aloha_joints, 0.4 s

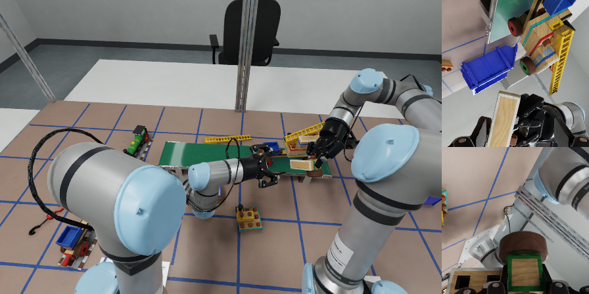R joints 77 -69 82 -35 -71 55, 378 -231 300, -78 52 -34, -58 -43 69, 32. L joints -113 -106 -132 40 50 224, 389 -123 285, 42 -88 -22, 81 26 52, 72. Camera -110 57 897, 67 3 -74, 6 -100 1
[-1.968, -1.842, -2.298, 0.695, 0.873, 3.916, 0.82, 1.351, -1.211, 1.428, -0.608, -1.238, 0.958, 0.36]

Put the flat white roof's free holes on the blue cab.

[-2.028, -1.890, -2.270, 0.745, 0.904, 4.112, 0.82, 1.351, -1.211, 1.428, -0.608, -1.237, 0.958, 0.01]
